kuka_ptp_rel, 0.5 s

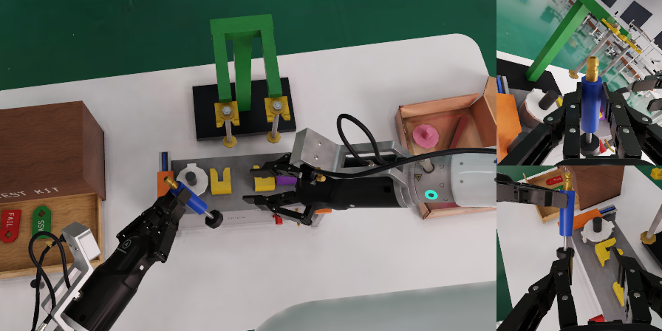R joints 102 -47 -89 66 -40 -49 16, 478 -1 262, 21 79 -58, 95 -31 -8, 41. L joints -23 52 22 -73 12 39 11, 480 121 241, 80 -59 -8, -42 -66 63, 22. Camera 253 27 980, 34 -3 -94, -8 -100 0

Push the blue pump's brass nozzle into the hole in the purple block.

R: PTP_REL {A1 -1.09, A2 -1.42, A3 0.46, A4 -1.18, A5 0.25, A6 0.30, A7 -1.05}
R: GRIP(42.4)
L: PTP_REL {A1 2.09, A2 11.95, A3 -3.28, A4 -1.20, A5 0.24, A6 -3.64, A7 5.73}
L: GRIP(0.0)
